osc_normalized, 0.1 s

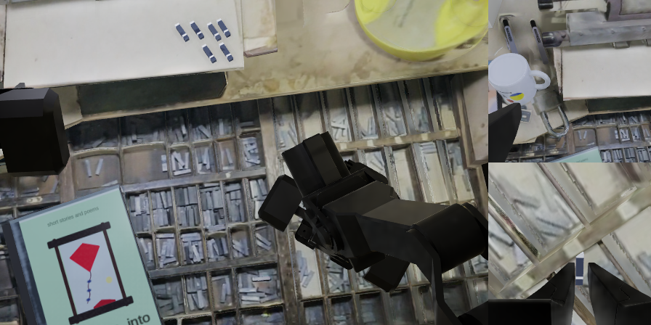R 307 -111 -105, 17 -1 -98, -54 -84 -9, 9. L 349 224 276, 76 -2 -65, -1 -100 2, 86. Camera 98 12 797, 33 -2 -94, -5 -100 0

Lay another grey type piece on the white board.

[0.002, -0.003, 0.002, -0.001, -0.001, -0.008, 0.79, 0.000, 0.000, 0.000, 0.000, 0.000, 0.000, -1.00]
